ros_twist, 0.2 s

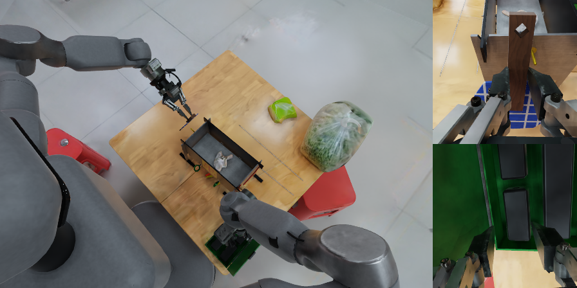R 287 -203 76, 0 -22 -97, -4 97 -22, 41. L 428 252 196, 6 -82 -57, -100 -5 -3, 20. Camera 171 -177 1111, 26 28 -93, 73 -68 0

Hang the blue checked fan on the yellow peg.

right_twist: {linear: {x: 0.005, y: 0.002, z: -0.001}, angular: {x: 0.00, y: 0.00, z: 0.00}}
right_gripper: {position: 0.042}
left_twist: {linear: {x: -0.059, y: 0.008, z: -0.122}, angular: {x: -0.37, y: 0.01, z: 0.03}}
left_gripper: {position: 0.000}
